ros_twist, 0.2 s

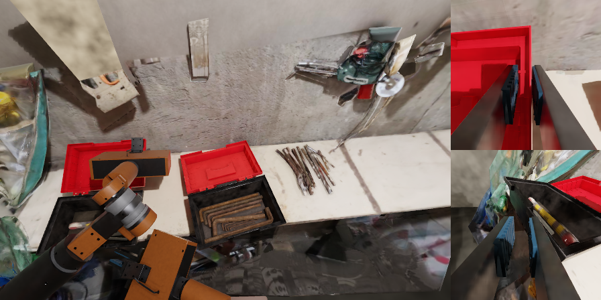R 336 144 54, 35 89 -28, 93 -31 21, 14. L 604 144 71, 72 17 -67, 12 -98 -12, 12. Camera 253 -85 566, 59 -1 -81, -1 -100 0

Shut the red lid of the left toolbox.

right_twist: {linear: {x: -0.002, y: 0.001, z: 0.000}, angular: {x: 0.00, y: 0.00, z: 0.00}}
right_gripper: {position: 0.012}
left_twist: {linear: {x: -0.042, y: -0.001, z: 0.098}, angular: {x: -0.01, y: -0.36, z: 0.09}}
left_gripper: {position: 0.010}
